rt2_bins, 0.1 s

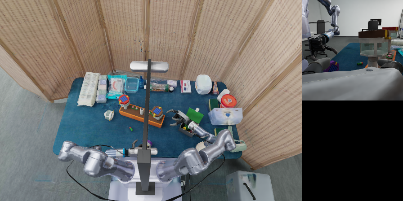R 373 -159 160, -22 97 5, 98 22 -2, 90, tips -17 77 139, -21 155 133, -28 82 85, -45 82 78, -63 85 72. L 211 25 91, 80 -33 -50, -39 -92 -1, 91, tips 0 71 141, 10 154 148, 16 84 79, 34 89 74, 51 88 66. Camera -188 -7 1331, 52 -1 -85, 2 -100 3

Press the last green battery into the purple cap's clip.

0 116 125 125 129 130 130 19 128 128 128 128 128 128 128 128 128 128 128 128 128 128 128 128 133 133 126 128 127 16 128 128 128 128 128 128 128 128 128 128 128 128 128 128 128
